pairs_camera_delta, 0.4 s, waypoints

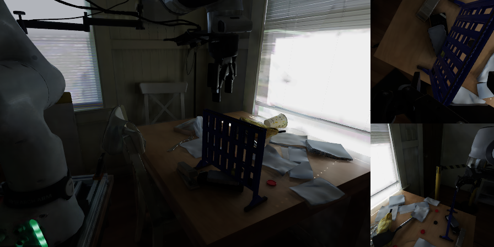R 107 -75 606, 5 91 42, 51 -38 77, 88. Camera 448, 0 -94 -33

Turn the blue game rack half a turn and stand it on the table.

position x=+38 y=+0 z=+47 rotation rx=-5.1 ry=+22.7 rz=+12.0 grip=+1
